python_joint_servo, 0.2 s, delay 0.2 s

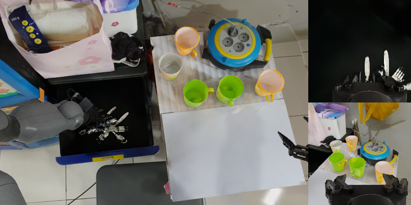R joints 41 -54 -66 125 56 -32 -52, 303 -428 511, 74 36 -57, 43 -90 -1, 89. L joints 158 60 -63 -79 -94 8 -2, 477 163 83, 27 -31 -91, -75 -66 0, 31. Camera 160 -29 1373, 26 -2 -97, -6 -100 0
right.servo_j([0.723, -0.936, -1.144, 2.178, 0.983, -0.560, -0.900])
right.gripper.move(0.089)
left.servo_j([2.763, 1.044, -1.107, -1.380, -1.633, 0.131, -0.032])
left.gripper.move(0.031)

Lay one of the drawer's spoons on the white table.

left.servo_j([2.859, 1.162, -1.083, -1.216, -1.705, 0.085, -0.002])
left.gripper.move(0.025)
